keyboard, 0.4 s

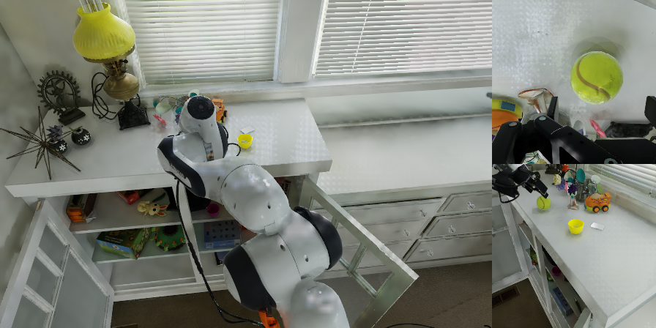R -210 713 822, -29 79 54, -89 -1 -46, 87. Camera 793, 0 71 71, 100 -1 0

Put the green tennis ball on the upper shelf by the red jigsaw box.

> a2 f18 w3
